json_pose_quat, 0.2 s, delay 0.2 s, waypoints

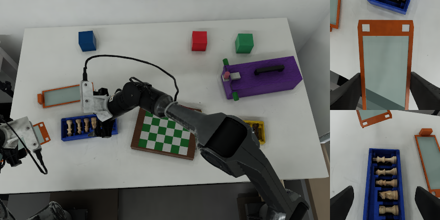R 284 212 73, -2 70 -72, 99 9 6, 83. L 223 411 81, 22 -2 -98, -90 -39 -19, 63. Camera 0 -1 853, 37 -1 -93, -3 -100 0
{"right": {"position": [0.284, 0.212, 0.073], "rotation": [0.258, -0.616, -0.692, -0.273], "gripper": 0.083}, "left": {"position": [0.223, 0.411, 0.081], "rotation": [0.053, -0.829, 0.549, -0.097], "gripper": 0.063}}

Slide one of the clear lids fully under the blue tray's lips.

{"right": {"position": [0.282, 0.211, 0.071], "rotation": [0.261, -0.618, -0.691, -0.267]}, "left": {"position": [0.204, 0.408, 0.062], "rotation": [-0.041, -0.833, 0.547, -0.076], "gripper": 0.023}}
